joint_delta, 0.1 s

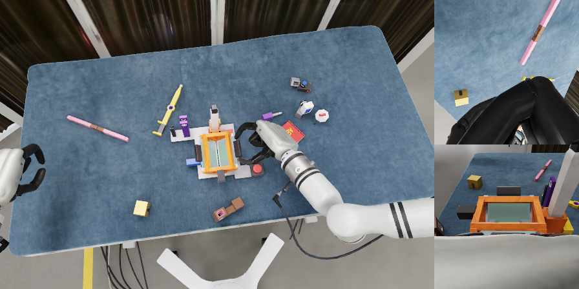R joints 35 -89 19 -111 -39 61 -27, 379 -82 95, 0 91 -42, 100 0 0, 55, tips -21 89 119, -35 134 137, -30 86 77, -42 86 60, -61 81 54. L joints -18 -57 -1 -107 75 75 17, 370 359 179, 31 -46 -83, 91 -9 39, 9, tips 7 96 104, 32 108 137, 31 83 84, 45 84 67, 61 81 58. Camera 147 10 760, 35 -5 -93, -14 -99 0

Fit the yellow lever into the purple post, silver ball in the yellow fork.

R490531501484495487513508t500501499i500500500r500500500 L500500500500500500500506t500500499i500499500
